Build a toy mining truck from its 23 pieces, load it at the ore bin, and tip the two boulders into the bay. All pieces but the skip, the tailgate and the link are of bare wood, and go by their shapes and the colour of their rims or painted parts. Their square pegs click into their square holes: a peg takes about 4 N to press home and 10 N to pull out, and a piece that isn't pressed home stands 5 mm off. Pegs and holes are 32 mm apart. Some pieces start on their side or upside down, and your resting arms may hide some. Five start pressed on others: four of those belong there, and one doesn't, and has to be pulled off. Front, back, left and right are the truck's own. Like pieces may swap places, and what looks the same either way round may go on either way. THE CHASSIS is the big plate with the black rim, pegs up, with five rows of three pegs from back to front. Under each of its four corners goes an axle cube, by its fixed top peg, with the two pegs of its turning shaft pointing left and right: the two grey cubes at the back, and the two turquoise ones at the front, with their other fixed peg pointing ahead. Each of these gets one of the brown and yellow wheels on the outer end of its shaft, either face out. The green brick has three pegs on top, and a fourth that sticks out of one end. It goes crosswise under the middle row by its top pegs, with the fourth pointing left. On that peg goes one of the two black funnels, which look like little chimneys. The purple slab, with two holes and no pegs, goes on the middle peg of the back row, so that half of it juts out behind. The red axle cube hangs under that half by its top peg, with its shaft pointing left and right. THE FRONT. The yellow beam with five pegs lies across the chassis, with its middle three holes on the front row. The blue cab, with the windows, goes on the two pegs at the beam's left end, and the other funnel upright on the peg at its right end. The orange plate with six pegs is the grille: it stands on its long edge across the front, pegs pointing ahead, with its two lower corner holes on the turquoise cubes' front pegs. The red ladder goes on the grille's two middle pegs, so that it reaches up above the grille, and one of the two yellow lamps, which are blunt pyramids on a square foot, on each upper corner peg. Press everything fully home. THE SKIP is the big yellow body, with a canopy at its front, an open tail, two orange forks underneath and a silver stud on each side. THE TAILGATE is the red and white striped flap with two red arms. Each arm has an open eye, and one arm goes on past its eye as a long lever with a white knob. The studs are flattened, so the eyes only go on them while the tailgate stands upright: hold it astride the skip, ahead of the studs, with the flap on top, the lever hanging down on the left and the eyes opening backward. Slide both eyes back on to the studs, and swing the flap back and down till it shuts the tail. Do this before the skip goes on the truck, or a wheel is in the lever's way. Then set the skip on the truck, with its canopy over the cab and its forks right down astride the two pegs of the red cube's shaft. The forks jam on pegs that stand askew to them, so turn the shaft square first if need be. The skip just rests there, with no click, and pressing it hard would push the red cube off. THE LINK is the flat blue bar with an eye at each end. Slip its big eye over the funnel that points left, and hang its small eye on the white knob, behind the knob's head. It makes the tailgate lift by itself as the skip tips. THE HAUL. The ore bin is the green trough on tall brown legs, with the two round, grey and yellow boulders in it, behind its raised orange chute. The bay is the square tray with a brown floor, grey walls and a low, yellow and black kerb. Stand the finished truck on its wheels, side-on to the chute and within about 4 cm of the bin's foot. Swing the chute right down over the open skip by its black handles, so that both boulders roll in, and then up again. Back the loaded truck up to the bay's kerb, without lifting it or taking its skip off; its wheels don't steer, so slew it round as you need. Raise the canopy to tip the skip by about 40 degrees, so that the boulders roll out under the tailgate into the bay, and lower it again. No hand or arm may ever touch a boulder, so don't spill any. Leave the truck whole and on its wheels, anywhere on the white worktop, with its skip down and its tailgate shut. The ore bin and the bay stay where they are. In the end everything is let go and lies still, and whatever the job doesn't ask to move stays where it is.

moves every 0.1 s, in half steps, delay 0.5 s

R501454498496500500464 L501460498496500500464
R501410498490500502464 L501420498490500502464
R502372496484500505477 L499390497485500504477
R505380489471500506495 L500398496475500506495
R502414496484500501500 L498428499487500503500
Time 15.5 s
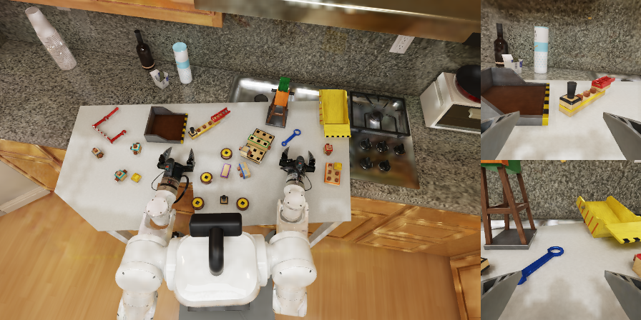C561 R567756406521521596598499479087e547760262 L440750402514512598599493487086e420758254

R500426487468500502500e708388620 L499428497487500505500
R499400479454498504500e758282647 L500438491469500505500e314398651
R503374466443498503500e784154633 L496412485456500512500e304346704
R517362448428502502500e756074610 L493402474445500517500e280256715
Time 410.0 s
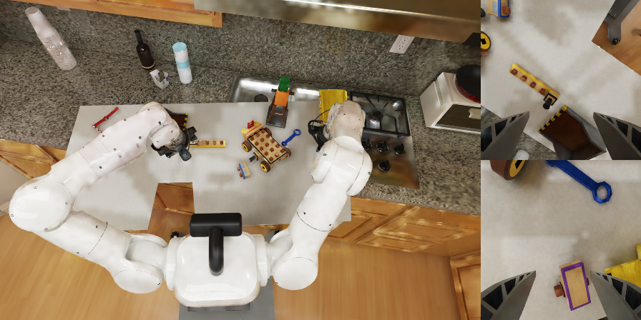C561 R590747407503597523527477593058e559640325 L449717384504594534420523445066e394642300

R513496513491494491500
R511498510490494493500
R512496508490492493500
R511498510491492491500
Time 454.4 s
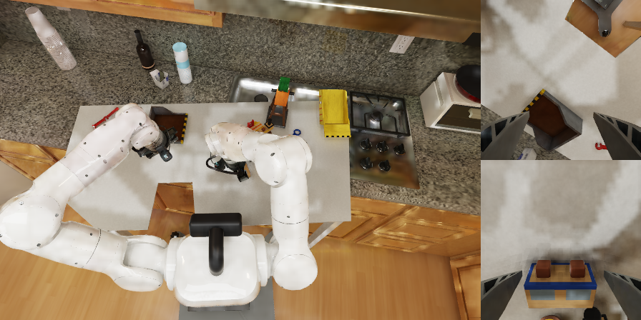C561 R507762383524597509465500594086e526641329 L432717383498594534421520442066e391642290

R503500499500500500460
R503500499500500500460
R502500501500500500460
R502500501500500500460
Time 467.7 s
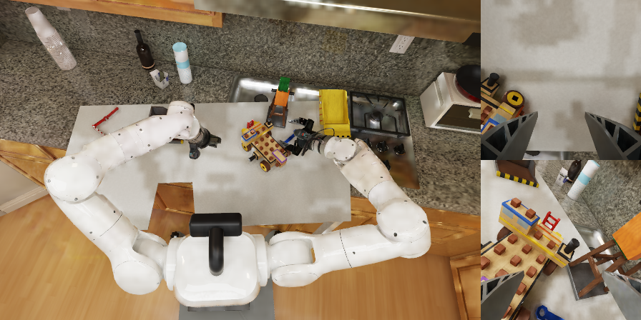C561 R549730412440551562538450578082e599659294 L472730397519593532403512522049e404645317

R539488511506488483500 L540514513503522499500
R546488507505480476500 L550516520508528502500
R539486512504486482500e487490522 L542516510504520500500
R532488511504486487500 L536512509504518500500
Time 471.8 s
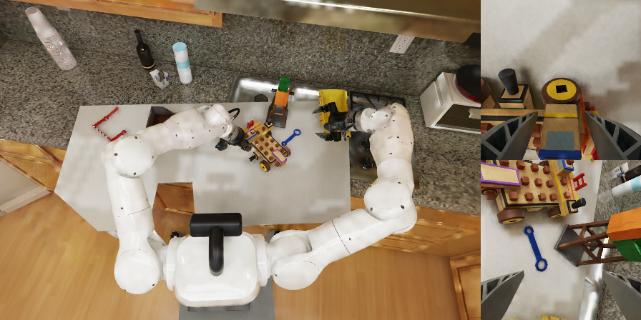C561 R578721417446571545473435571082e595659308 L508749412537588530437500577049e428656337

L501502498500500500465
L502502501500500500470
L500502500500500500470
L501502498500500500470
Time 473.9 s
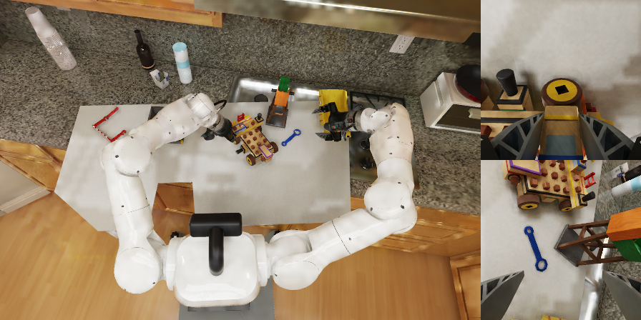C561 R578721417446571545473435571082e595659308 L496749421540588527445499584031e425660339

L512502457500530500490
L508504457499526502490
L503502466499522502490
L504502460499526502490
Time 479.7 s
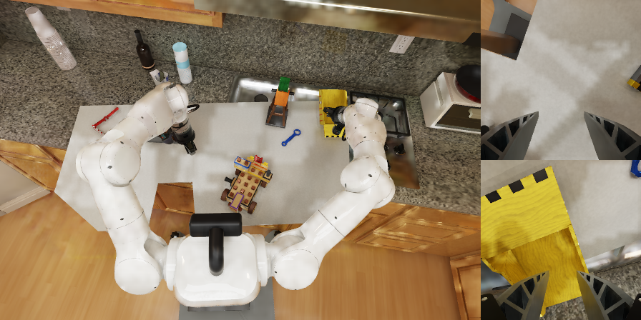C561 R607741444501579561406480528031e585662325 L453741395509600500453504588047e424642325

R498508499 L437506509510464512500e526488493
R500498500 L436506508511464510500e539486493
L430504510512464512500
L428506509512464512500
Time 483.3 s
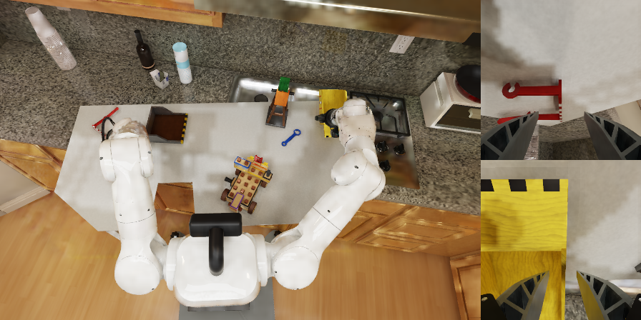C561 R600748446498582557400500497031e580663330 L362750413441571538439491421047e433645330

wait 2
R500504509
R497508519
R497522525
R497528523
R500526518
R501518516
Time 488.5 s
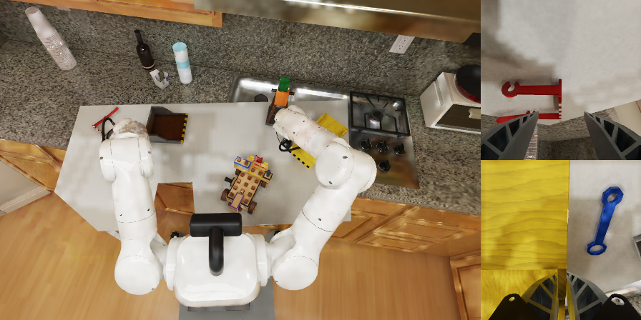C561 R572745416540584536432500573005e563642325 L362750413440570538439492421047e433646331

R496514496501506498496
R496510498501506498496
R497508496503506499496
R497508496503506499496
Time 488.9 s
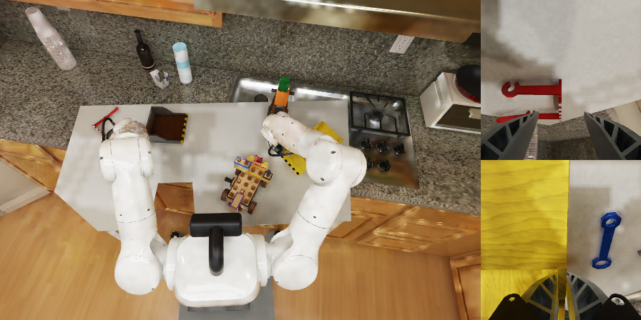C561 R568749411545583533440500580005e558642327 L362750413440570538439492421047e433646331

R497508496
R498506499
hold
hold
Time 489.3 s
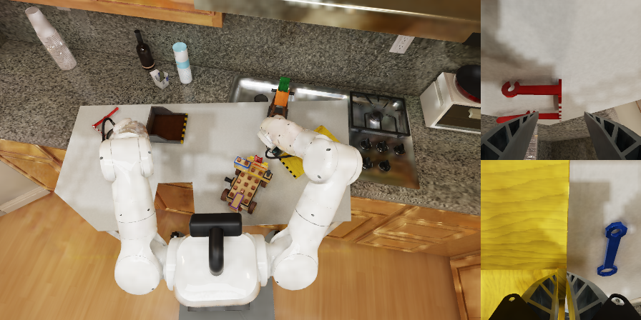C561 R567753409547583531444501583005e556643329 L362750413440570538439492421047e433646331

R501498503
R501498503
hold
R501506503500502500496
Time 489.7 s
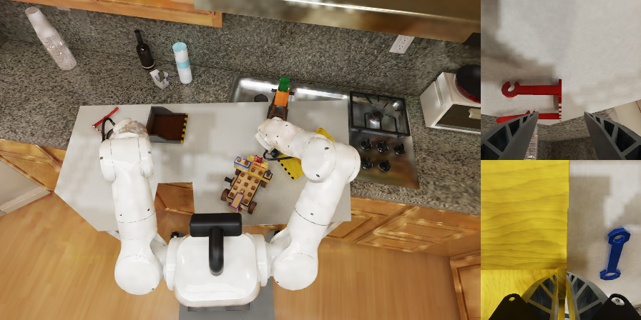C561 R566754408547582531445500584005e556644330 L362750413440570538439492421047e433646331

R501512503
R499514502497502501496
R498514504
R501508503
R502510501
R501512503
R502508501500502500520
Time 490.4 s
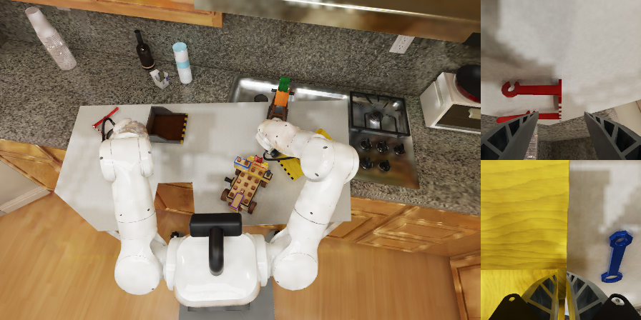C561 R566756409548583530446501584005e555645331 L362750413440570538439492421047e433646331

R501504498500500500520
R499502497500500500515
hold
hold
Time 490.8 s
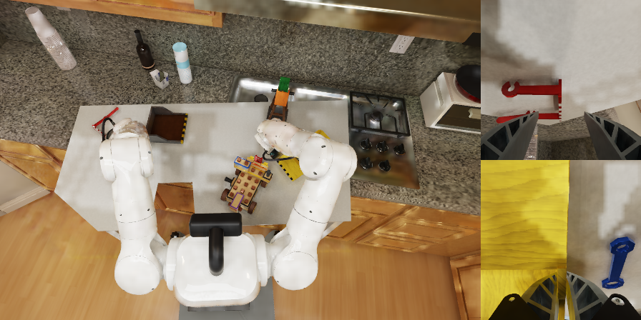C561 R566758409548583529446501584005e555646333 L362750413440570538439492421047e433646331

hold
hold
hold
hold
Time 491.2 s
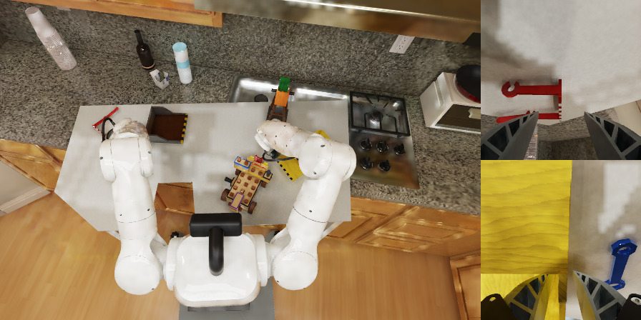C561 R566759409548583529447501584023e555647333 L362750413440570538439492421047e433646331

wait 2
R487476491 L490510506500502500481
R472450484 L482522514500502500481
R469450487 L479522512500500500489
R482450491 L488510507
R491448491 L496500504
R495452497
R505466503
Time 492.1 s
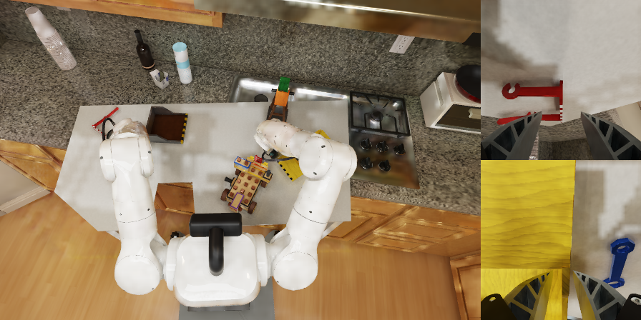C561 R565756408548583529447501585023e555645332 L362751413441571539439492421035e432646331

R514476507
R518478513
R517482511
R516484508
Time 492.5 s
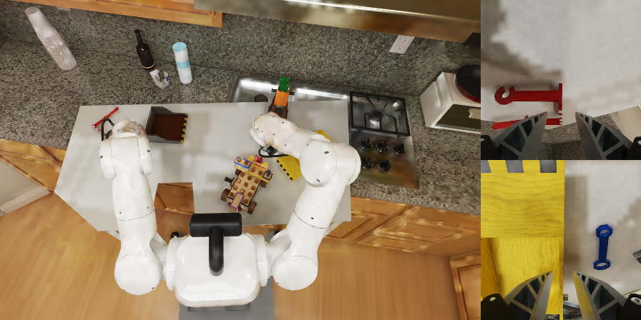C561 R561745406548583530447501585023e554640326 L360753414440571539439492421030e431649333

R514486507
R513486506
R512486508
R513486509
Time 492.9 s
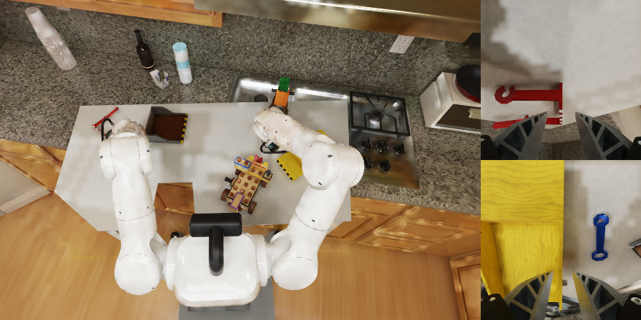C561 R563740407547583529446501584023e555638324 L360753415440570539439492421030e431649333

R511492505
R506496501e492496498
R504498500e492496498
hold
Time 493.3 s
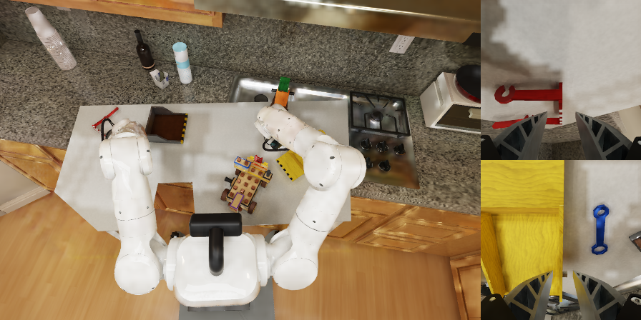C561 R565738408547583529446501584023e555638324 L360753415440570539439492421030e431649333

hold
hold
L492502507
L487504513
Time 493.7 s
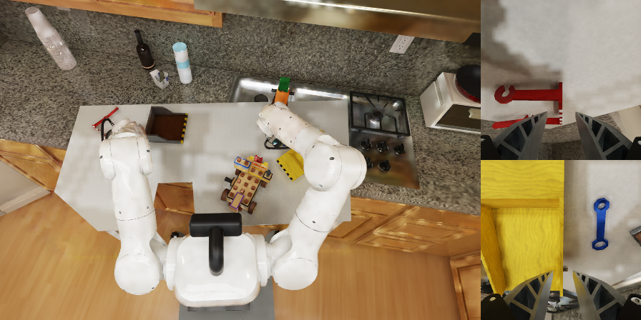C561 R566736409548583529447501585023e555637323 L360753415440570539439492421030e431649333

L479514516
L479522516
L481522511
L488516510
L488514510
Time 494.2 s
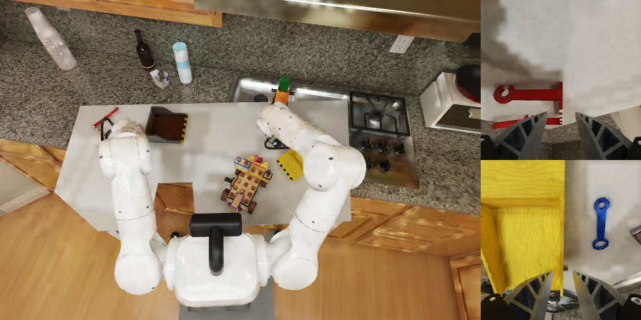C561 R566736409548583529447501585023e555637323 L359754416441571539439492421030e430650334

L489512508
L490510506
L492510507
L493510505
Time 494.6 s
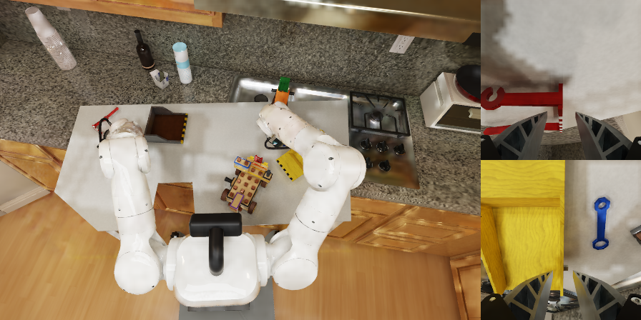C561 R566736409548583529447501585023e555637323 L355757418440570539439492421030e428654336

L494508504
L496506504
L496504503
hold
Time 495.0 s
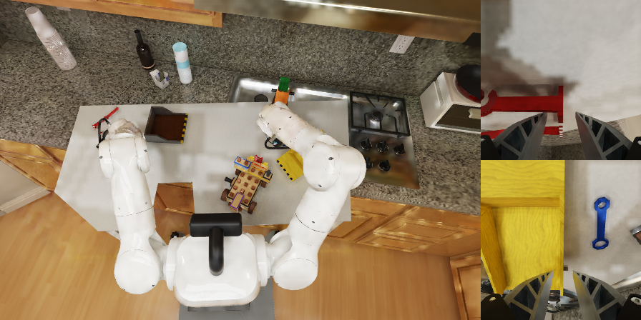C561 R566736409548583529447501585023e555637323 L353760420440570539439492421030e426657338

L500500500500500500471
L500500500500500500471
L500500500500500500484
hold
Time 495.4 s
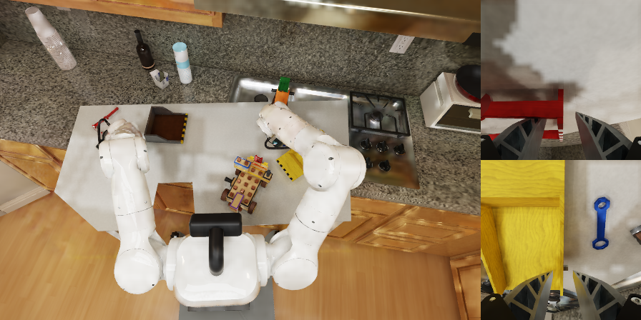C561 R566736409548583529447501585023e555637323 L352761420440570539439492421030e425658339

hold
hold
hold
hold
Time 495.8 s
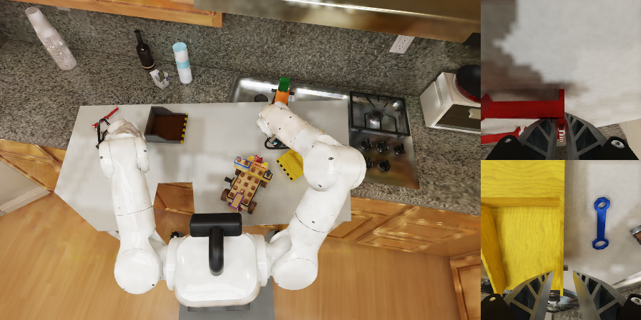C561 R566736409548583529447501585023e555637322 L351761421440570539439492421005e425658338

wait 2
R507476472500500500506 L500466500
R511452445500500500506 L500432500
R514476431 L500418504
R513514428 L500428504
R514532427 L500440500
R513532433501498498500 L500438500
R514538436 L501438503
R511540441e506492478 L499444502
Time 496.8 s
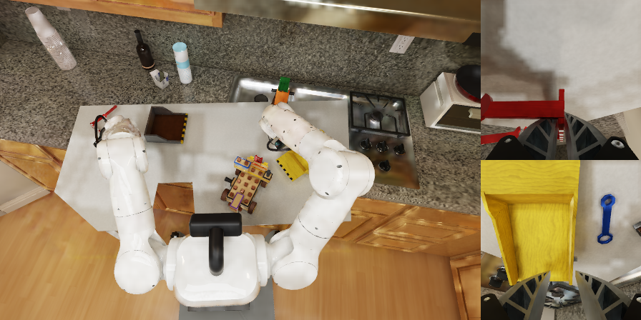C561 R568731403548583530447500585029e557634316 L351754420441571538439492421005e426654336

R506526461e498494486 L498460504
R503526475 L500478504
R503530484 L501490503
R504534482 L501494503
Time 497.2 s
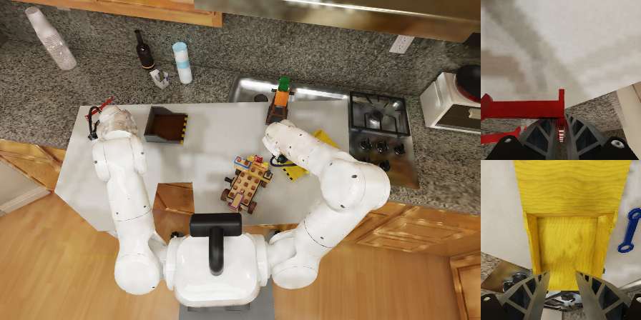C561 R571736389548582531446500584029e562631308 L352743420441571538439492421005e427649332

R503528484 L501494503
R502524487 L501494503
R501520489 L501494503
R501518489 L501496503
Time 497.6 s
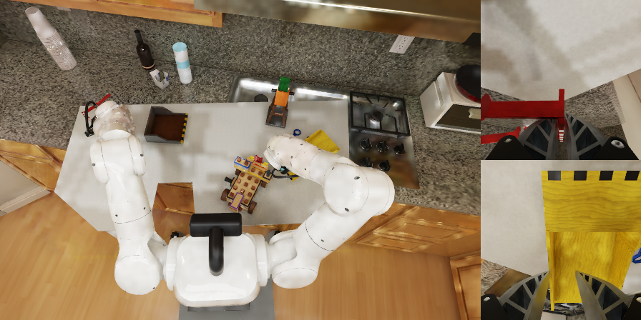C561 R572741383548582531446500584029e563631306 L351737420441571538439492421005e428646330

R503516490 L500496500
R503518490
R502516492
R501510494
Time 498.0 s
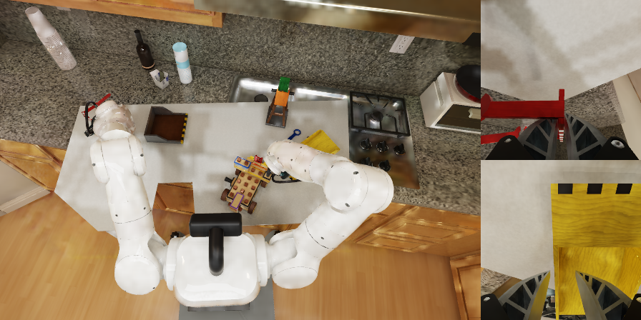C561 R572746381548582531446500584029e563632308 L351737420441571538439492421005e428646330

R500504496
R499504497
R499502497
hold
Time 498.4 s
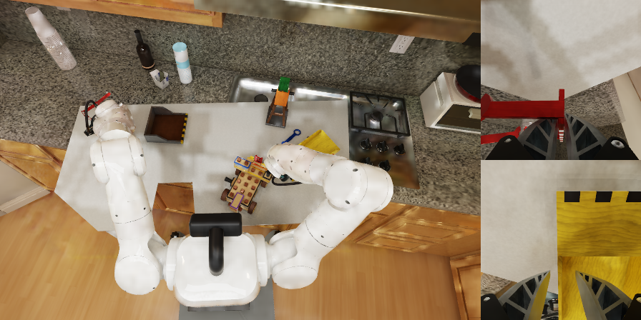C561 R573749379548582531446500584029e564632309 L352736421441570539439492421005e428646330

hold
hold
hold
R511514505
R521526512
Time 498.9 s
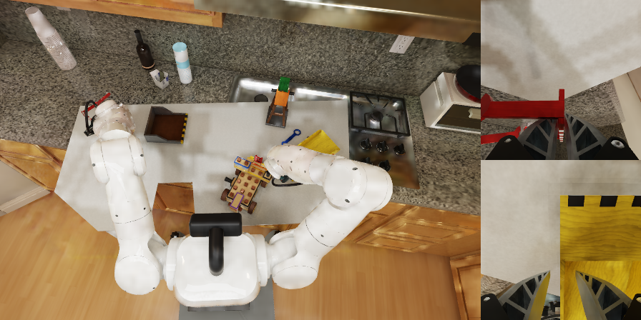C561 R573750379548582530446500584029e564633310 L351736420441570539439492421005e428646330

R520524510
R515518510
R513518509
R513518506
R511514505
R511512505
R510512507
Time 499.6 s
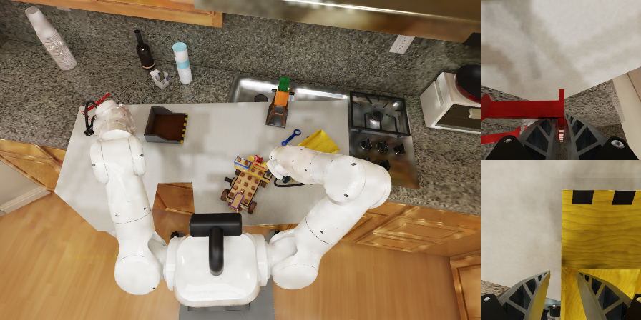C561 R575754380548582531446500584029e565635313 L351736420441570539439492421005e428646330

R508508506
R507506504
R507508504
R505506503
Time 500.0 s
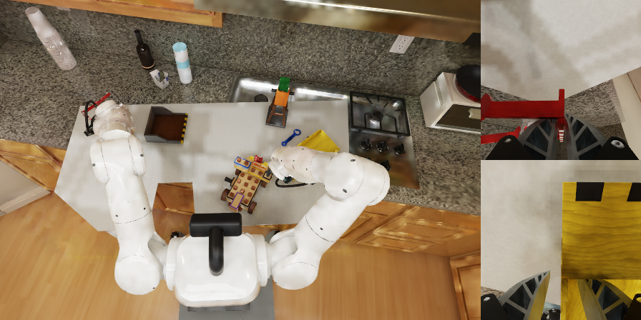C561 R577757381548582530446500584029e565636315 L351736420441570539439492421005e428646330

R504502502
R501500503500500500471
R501500503500500500471
R502500501500500500485
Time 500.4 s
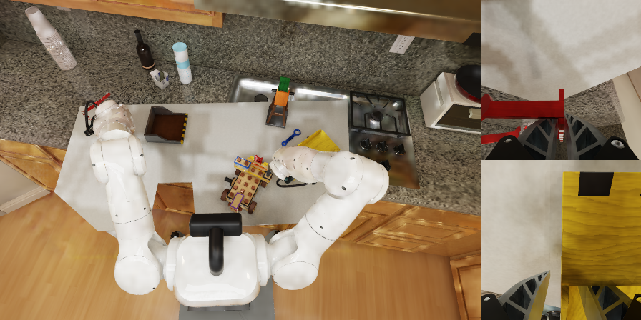C561 R579759382548582531446500584029e566637316 L351736420441570539439492421005e428646330

hold
hold
hold
hold
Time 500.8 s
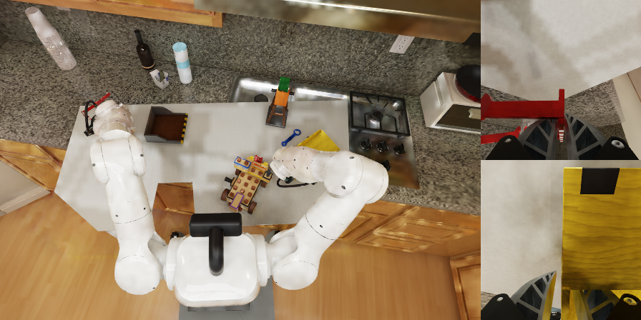C561 R579759383548582531446500584011e566637317 L351736420441570539439492421005e428646330

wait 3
R504454496502498501496 L522474515498516499497
R508410493504496500496 L543446530494530499497
R494386499512484499496 L531410531498536499497
R479394497513472500496 L511392528502538496497
R456416498513466500496 L495382520505538498497
R438432508512464499496e492482416 L495384520506538501497
R431450513510466498496e490488444 L501402516505532503497
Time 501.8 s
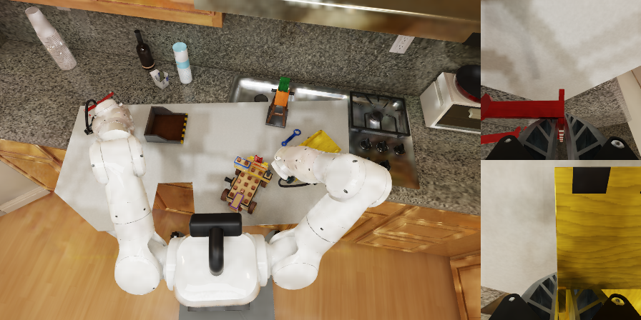C561 R580754381547583531445500584005e566635312 L354733422444572542433490426005e428644328

R437458516510470498496 L501416516506526505497
R444470515507474499496 L505432513506524505497
R440470517504472500496 L506434514505524507497e474492476
R432470520504470500496 L508430515505526509497e475494479
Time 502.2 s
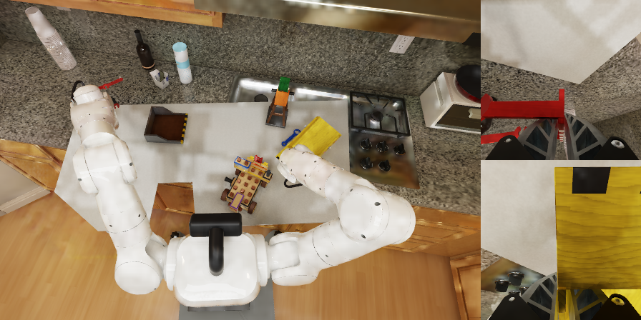C561 R574736381540580545430495571005e568629291 L358713428459572556414491449005e425637320

R442472518506476501496 L514438518506522505497
R440476517504474500496 L514442516506522510497
R432476520504470500496 L519444516506524514497
R439476519504474502496 L517448515505520512497
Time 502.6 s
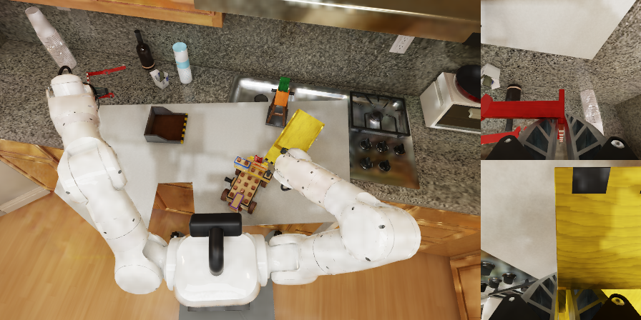C561 R562729383530578555417493555005e567628283 L359697430468568566406488467005e421634314

R441476520504476502496 L520452514505520513497
R433476523504472502496e495498506 L523452516505522518497
R438480521501476503496 L522458513505518516497
R441482520499476502496 L526460515505516518497
